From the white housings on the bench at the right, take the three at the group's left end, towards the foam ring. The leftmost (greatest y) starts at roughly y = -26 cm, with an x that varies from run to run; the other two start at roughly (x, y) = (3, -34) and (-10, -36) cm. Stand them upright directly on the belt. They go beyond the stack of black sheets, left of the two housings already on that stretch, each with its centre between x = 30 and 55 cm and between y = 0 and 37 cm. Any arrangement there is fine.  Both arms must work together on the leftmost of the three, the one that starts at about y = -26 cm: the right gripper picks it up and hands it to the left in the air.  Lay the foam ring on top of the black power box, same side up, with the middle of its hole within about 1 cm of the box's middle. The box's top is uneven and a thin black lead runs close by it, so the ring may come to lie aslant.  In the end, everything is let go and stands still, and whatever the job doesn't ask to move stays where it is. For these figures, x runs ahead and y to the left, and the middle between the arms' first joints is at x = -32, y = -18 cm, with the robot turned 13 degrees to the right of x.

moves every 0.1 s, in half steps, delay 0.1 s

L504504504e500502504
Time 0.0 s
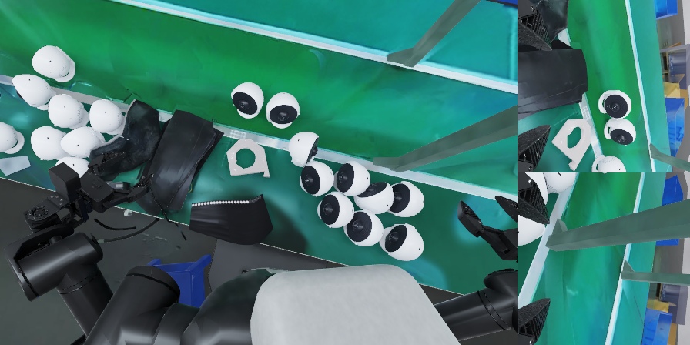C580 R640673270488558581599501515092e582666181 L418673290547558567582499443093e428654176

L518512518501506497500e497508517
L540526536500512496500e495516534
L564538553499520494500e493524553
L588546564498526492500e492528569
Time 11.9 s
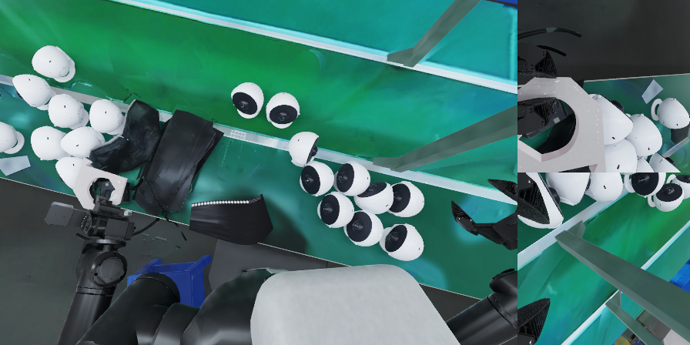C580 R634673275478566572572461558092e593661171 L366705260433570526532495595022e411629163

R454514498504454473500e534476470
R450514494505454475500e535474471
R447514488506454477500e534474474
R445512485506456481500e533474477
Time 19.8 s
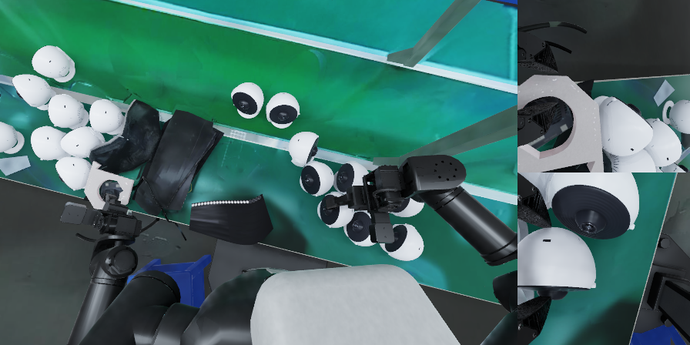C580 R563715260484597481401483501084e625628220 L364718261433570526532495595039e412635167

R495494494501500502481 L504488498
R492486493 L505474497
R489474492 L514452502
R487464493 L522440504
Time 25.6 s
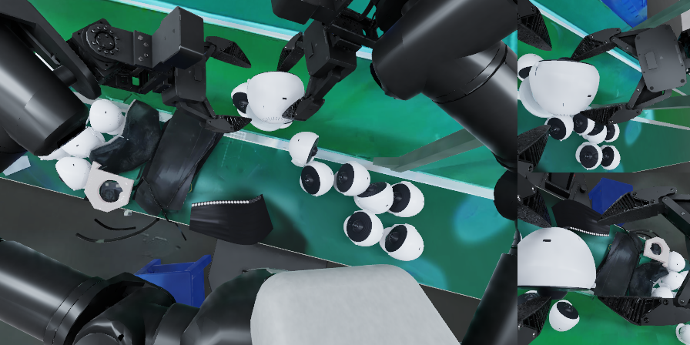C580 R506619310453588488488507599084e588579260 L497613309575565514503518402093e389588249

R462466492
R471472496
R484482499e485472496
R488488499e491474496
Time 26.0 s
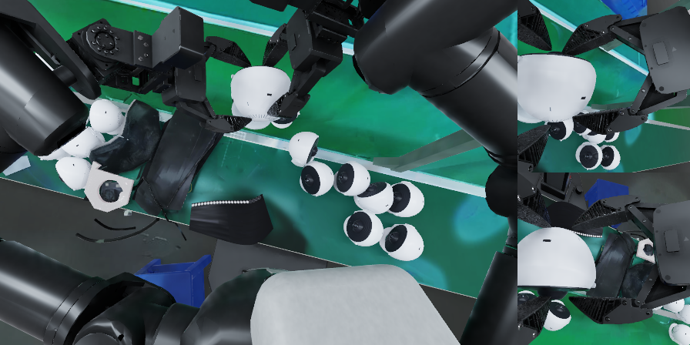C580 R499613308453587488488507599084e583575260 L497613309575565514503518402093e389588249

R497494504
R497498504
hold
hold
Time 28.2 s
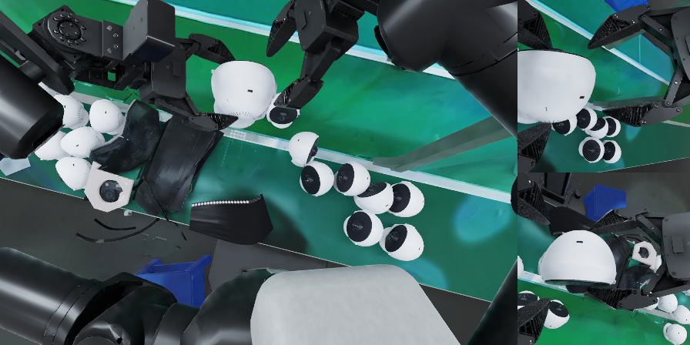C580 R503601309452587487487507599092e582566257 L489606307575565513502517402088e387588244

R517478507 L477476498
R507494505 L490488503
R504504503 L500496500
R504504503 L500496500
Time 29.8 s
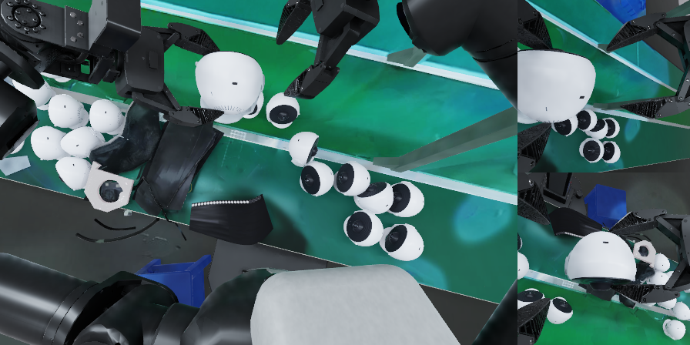C580 R505598310453587488488507599092e582563256 L486603308575565514503518402088e386587242

L486508530504490498490e496504493
L482512536503490496490e496504491
L475514544503486496490e495504489
L471518550503484496490e495504489
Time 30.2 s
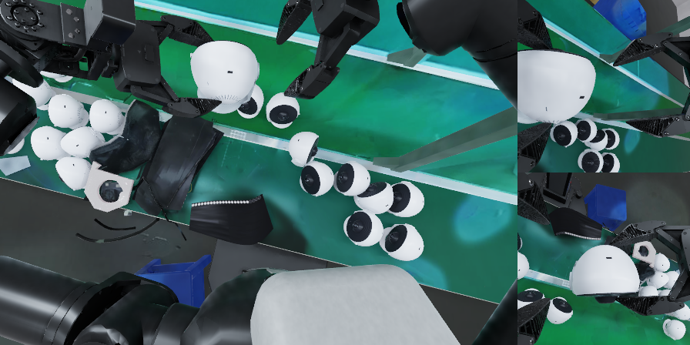C580 R505598310453587488488507599092e582563256 L483604314575563521510521403088e385588241

L469518554503484496490e494506487
L462522557504482496490e496508487
L457526562504478496490e494510483
L449532563502476495490e495512485
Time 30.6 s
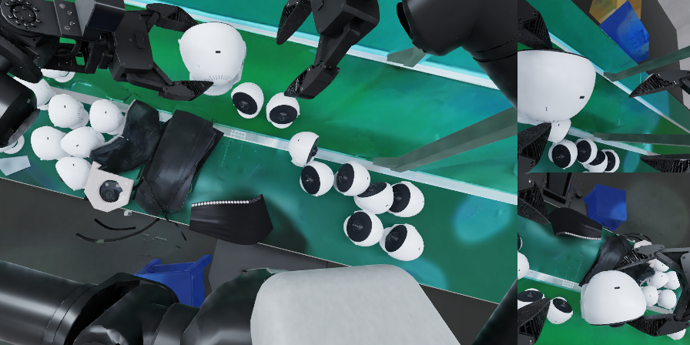C580 R505598310453587488488507599092e582563256 L477607325574560532522524405088e384589239

L447536564504476494490e495516485
L441540565504476494490e495520485
L436544563504476494490e496524487
L434548564504474494490e496528487
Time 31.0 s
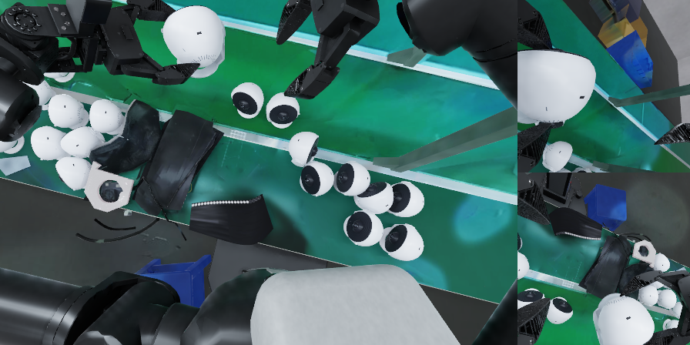C580 R505598310453587488488507599092e582563256 L466613338570555546538525411088e383592236

L430554562504472494490e496530488
L431558559504472494490e498532487
L431564555504474494490e499534489
L434572551504474494490e500536491
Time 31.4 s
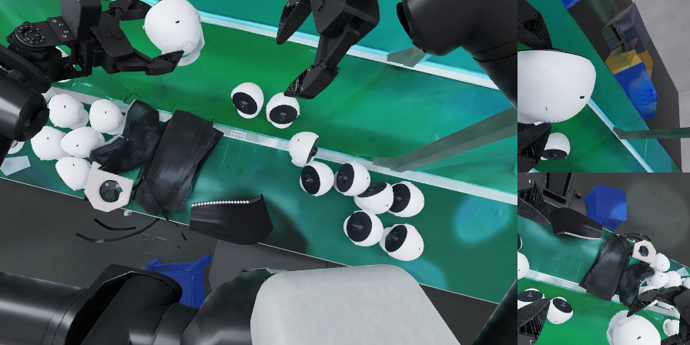C580 R505598310453587488488507599092e582563256 L452623351562551560556526421088e382597233

L436578546501474493490e501536493
L442582540501474493490e504538494
L447586538502476495490e504540496
L457592530502478495490e506540499
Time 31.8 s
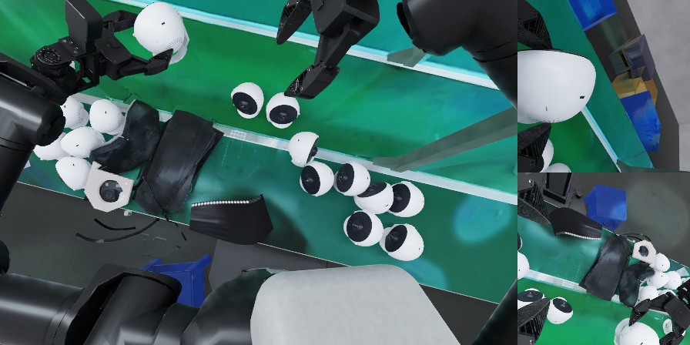C580 R505598310453587488488507599092e582563256 L439638361551547572570525434088e383604232

L463596525500478496490e509542500
L472598521500480496490e511542504
L482598518501482497490e513542507
L493600513499484498490e514540511
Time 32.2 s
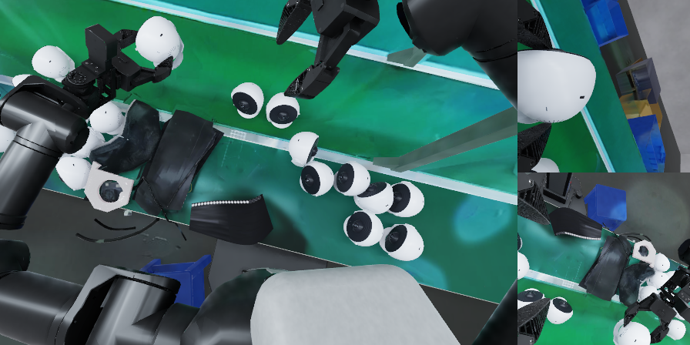C580 R505598310453587488488507599092e582563256 L431656366540544580581524446088e385612232

L503596510499486498490e516540514
L511592508500488500490e519538515
L520590504501490502490e520536517
L528584502501492502490e521532519
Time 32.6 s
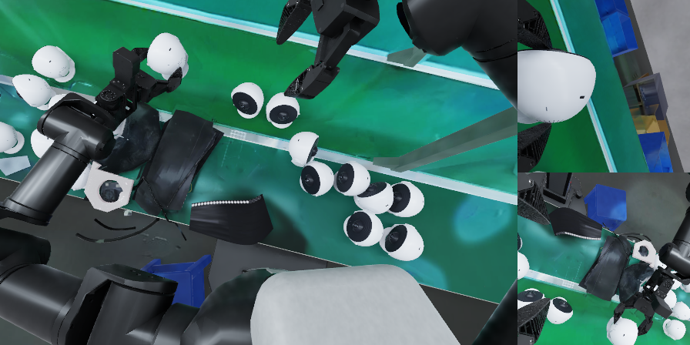C580 R505598310453587488488507599092e582563256 L430674369531544584586525455088e388620235

L533580499501494502490e521530521
L538574499502496504490e522528522
L541568497502498504490e522526522
L543560496504498504490e522522522
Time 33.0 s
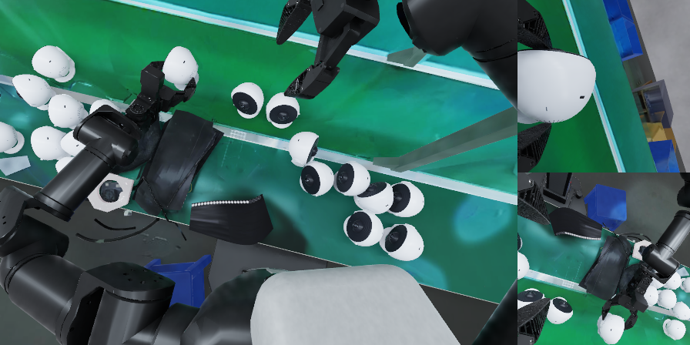C580 R505598310453587488488507599092e582563256 L436689369526543586587527460088e392625239

L542554495504498504490e521520523
L544550494503500505490e521516523
L542542495504502507490e521514523
L540534496505502506490e520512521
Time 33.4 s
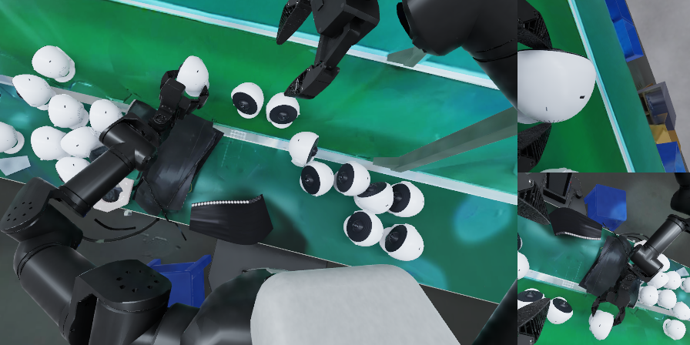C580 R505598310453587488488507599092e582563256 L443699369523542588587532462088e396629243

L539530494505502506490e519510520
L537526493505504506490e516508519
L533520495504504504490e515506517
L527518496504504504490e513504516
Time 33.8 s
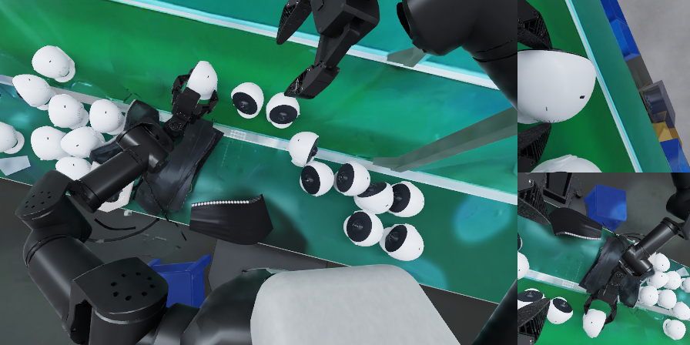C580 R505598310453587488488507599092e582563256 L449705368522539589585537462088e399631247

L525514496504502504490e512504514
L521510496503502505490e511502513
L519506497e507502510
L513504498504502503490e505502506
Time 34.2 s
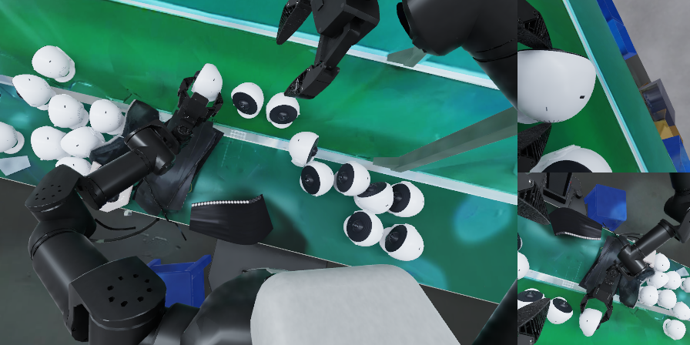C580 R505598310453587488488507599092e582563256 L453707368522538590583540462088e401631250

L510504497e504502504
L507502496e503502501
L506498499
L504498500
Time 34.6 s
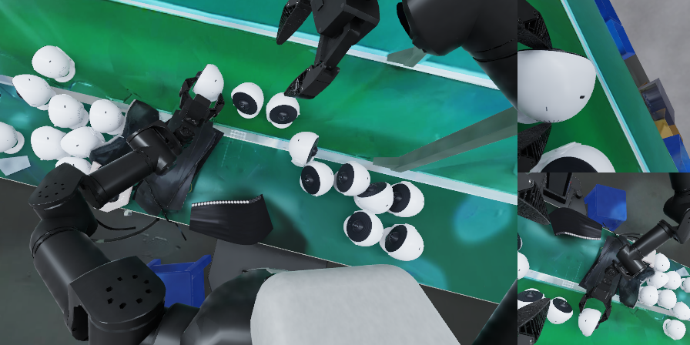C580 R505598310453587488488507599092e582563256 L453707368522537590583542462088e402632251

L505500497
L505502497
L505500497
L506500499
L504500498
L504500498
L504500498
L504500498
L504500498
L504500500
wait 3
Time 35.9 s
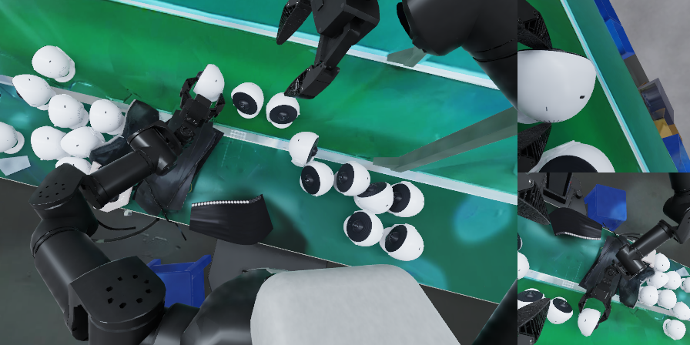C580 R505598310453587488488507599092e583563256 L454708367522537590583542462088e402632251

hold
R500504500e500500500
R498510501e502500499
R494522501502498499500e504500498
R488532499e506500499
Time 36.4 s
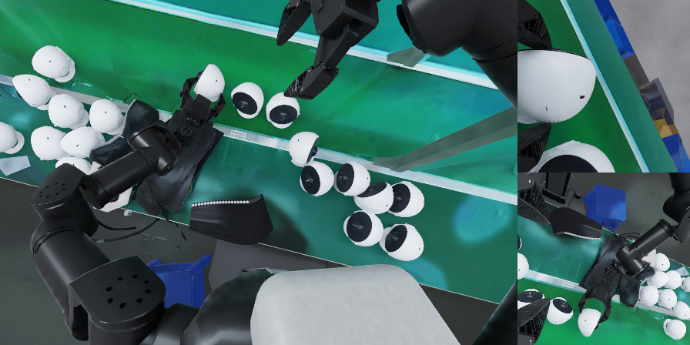C580 R504600310452587488488507599092e583563256 L454708367523537590583542462088e402632251

R488542499504498500500e510500497
R487550497e513500496
R488560495e513500496
R485568492501502502500e513500496
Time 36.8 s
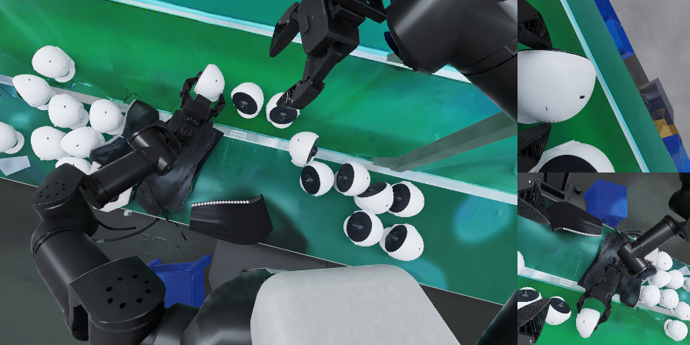C580 R502609310452587489487506599092e585563256 L454708367523537590583542462088e402632251

R486576489500504504500e520500495
R491580487498508505500e521500494
R494586483496512504500e521500494
R497588481494516505500e521500494
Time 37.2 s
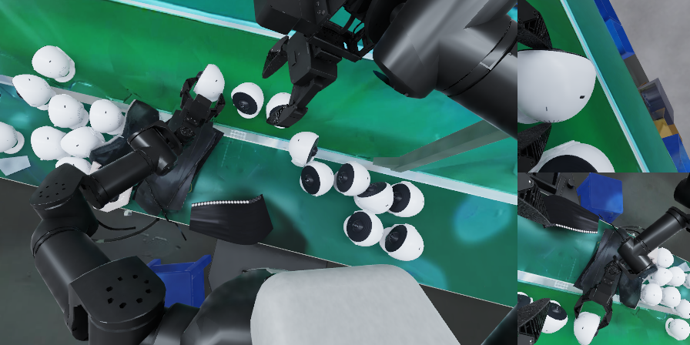C580 R498626308447584491493506600092e589564255 L454708367523537590583542462088e402632251

R502590481492522506500e523500493
R511592481489528505500e524502490
R520592481487534504500e524502490
R530592483486538503500e526502489
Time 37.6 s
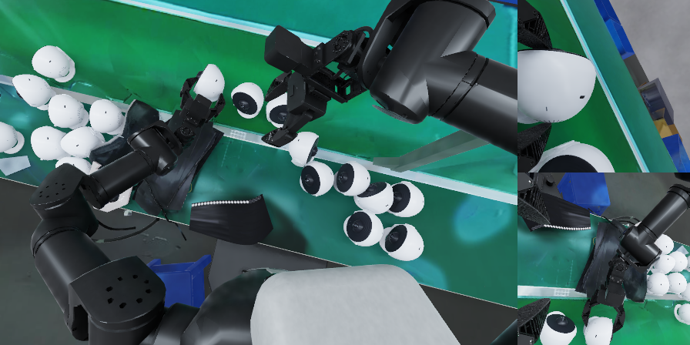C580 R498642305441581496510513599092e594564253 L454708368523537590583542462088e402632251

R544594485486544498500e526502489
R555594486484548495500e526502489
R565592483483550493500e525502487
R578590481483552488500e525502487
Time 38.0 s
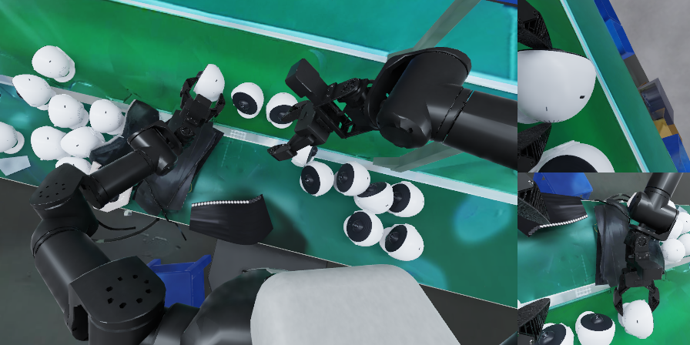C580 R508663302443582508546524586092e599565251 L454708368523537590583542462088e402632251

R589590476481552485500e525502487
R595586471480550483500e522502487
R600580463481548480500e522500487
R599572457480546479500e521500487
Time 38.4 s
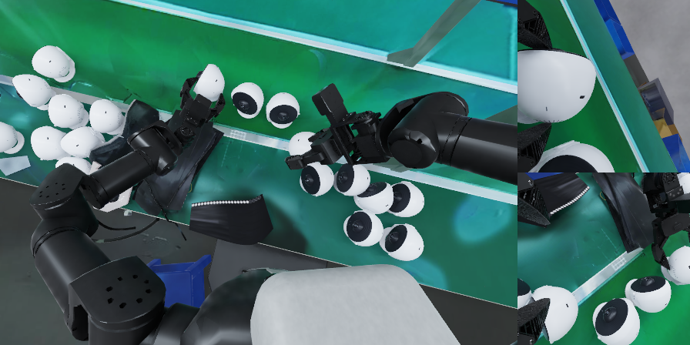C580 R524679298455588515573526563092e604566249 L454708368523537590583542462088e402632251

R595564453481542480500e519500488
R589554454483536479500e517500489
R580544454484530481500e513500491
R561530461488524486500e510498493
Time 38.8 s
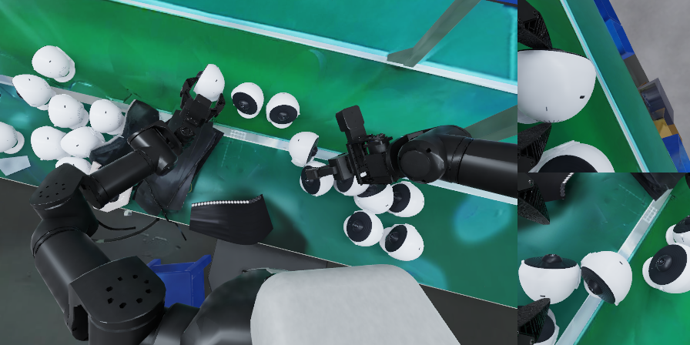C580 R543691289473595513591521536092e607566247 L454708368523537590583542462088e402632251

R545522469492518488500e508498494
R526512480495510494500e504500496
R510502493e502500499
R503498501
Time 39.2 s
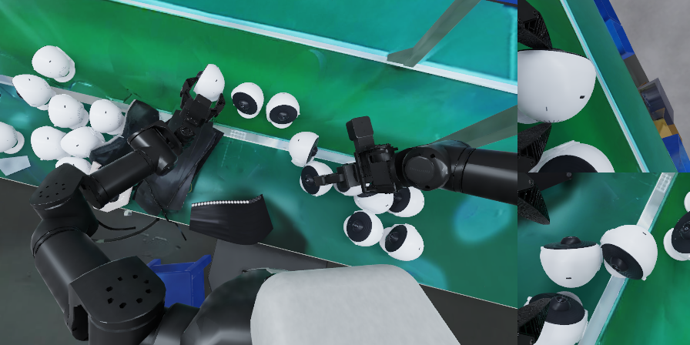C580 R551695283481598510595517525092e609566246 L454708368523537590583542462088e402632251

hold
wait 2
R499506503 L500504500
R497516504 L500508500
R496524502 L499512498
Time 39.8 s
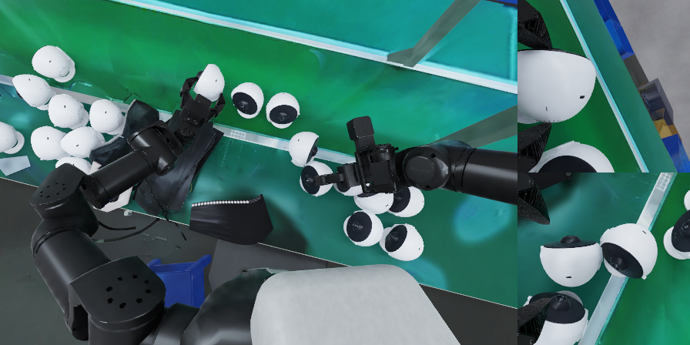C580 R551696284481598510596516524092e608567246 L454708368522537590583542462088e403632251

R496528500 L501516497
R496530502 L500518496
R496530502 L502520495
R496530502 L500520496
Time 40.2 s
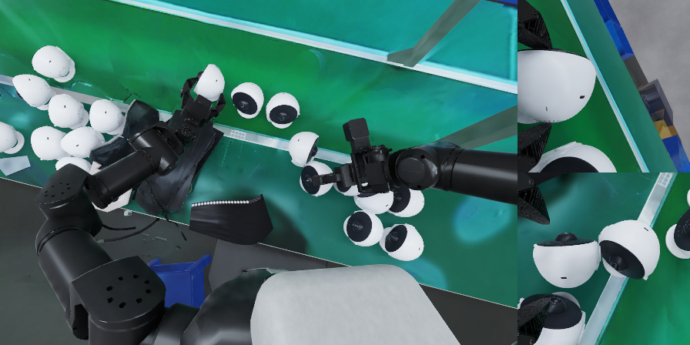C580 R550701284481598510596516525092e607570248 L454709368522536590583542463088e404633251

R496530500 L502520495
R496530500 L502520495
R494528501 L502520495
R494528501 L501520493
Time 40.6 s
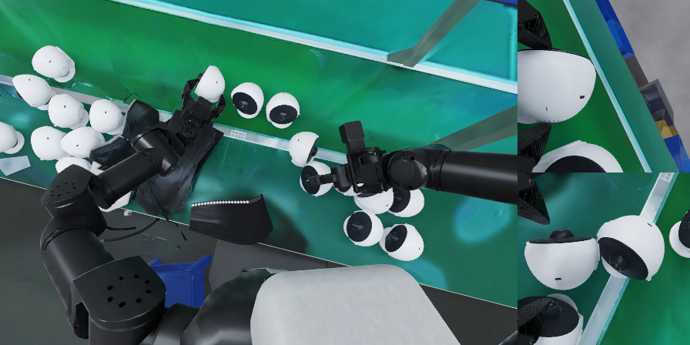C580 R550706285481598510596516524092e606574250 L454712368522536590583542463088e405635251

R494528501 L499520494
R494530501 L502518495
R495530503 L502516495
R494526501 L502512495
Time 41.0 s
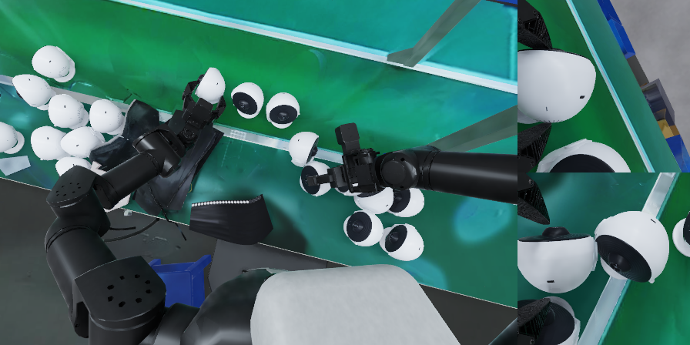C580 R548711285481598510596516524092e604578252 L454714368522536590583542463088e406636251

R496520500 L502512495
R496514500 L502510495498500501514
R498510501 L502508495498500501506
R498506501 L500508496498500501505
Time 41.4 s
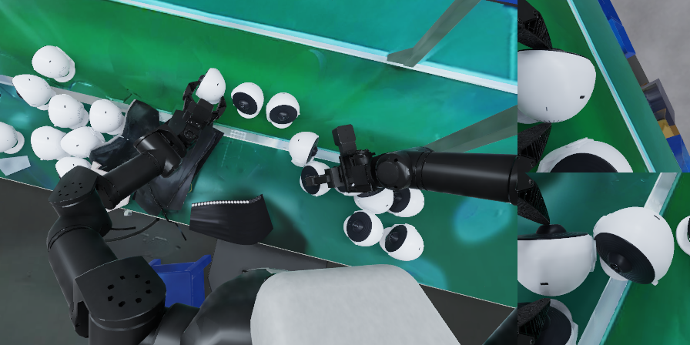C580 R548715285481598510596516524092e603581254 L454715368522536590583542463089e407637251

R498504501 L499508494
R498504501499500503484e507510496 L499508494
R499502498499500503484e507508496 L499508494
R497502499500500500486 L499508494
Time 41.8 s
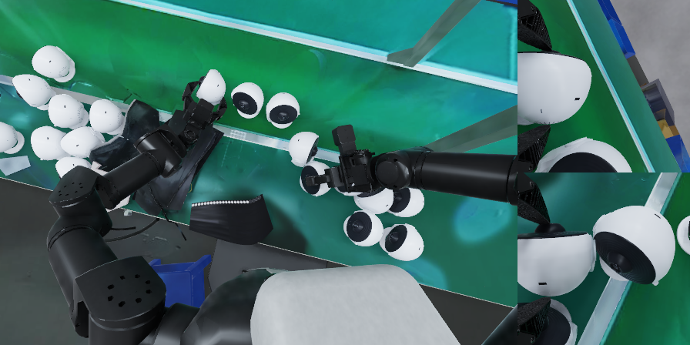C580 R548715286480598510596517524088e603582254 L454715368522536591583542463093e407637251

R497500499500500500491 L499508494
R497500499500500500491 L496508496
R497500499500500500491 L496508496
R499490498 L496498482
R502480495 L494488470
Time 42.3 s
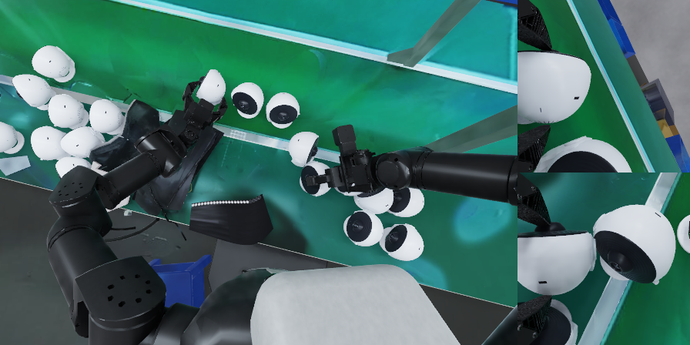C580 R548715285481598509596517524085e604581253 L454714368522536591583542463093e406636251

R506464495506492499490 L493476450
R511454495511484499490 L494468434
R510444493515476499490 L502456423495510503500
R510438493520470499490 L510448417492516502500
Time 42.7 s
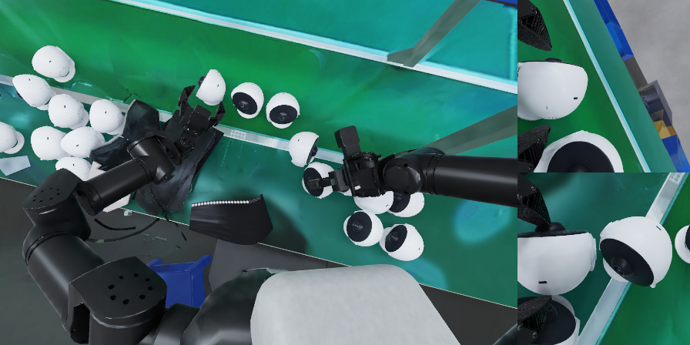C580 R550708284481597512593514533085e607576250 L454707359523536590583542462093e398629247

R502434495521466498490 L524440428490524503500
R497434499521466498490 L544438436487530504500
R487434506521466498490 L548432445487530504500
R481436512521468496490 L551424450488530504500
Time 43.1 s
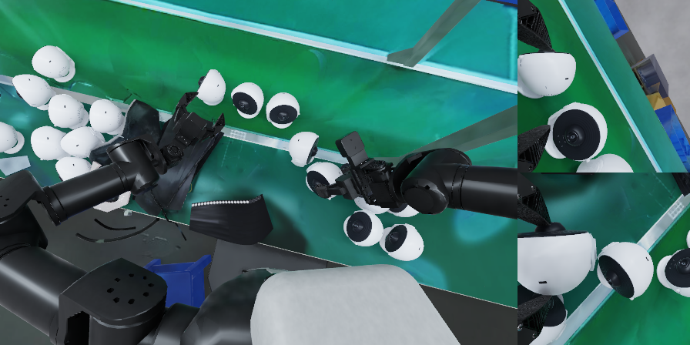C580 R550696283478595521583507556085e610566244 L460695345537543582574540446093e389614242

R466434521521466498490 L549426451489532505500
R455432531521466498490 L549424451489532505500
R445432538521466498490 L547426452488530504500
R438434542521464498490 L549424451490530503500
